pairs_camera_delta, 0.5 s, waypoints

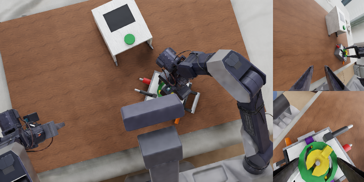R 119 1 1253, -20 33 92, -69 -71 11, 81. L -261 116 1148, 52 -22 82, 77 -29 -57, 26. Camera 1342, 0 -15 -99

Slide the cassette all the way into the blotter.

R: position x=+1 y=-4 z=-20 rotation rx=-0.1 ry=+0.2 rz=+0.1 grip=+14 | L: position x=+0 y=+0 z=+0 rotation rx=+0.0 ry=+0.0 rz=+0.0 grip=+1
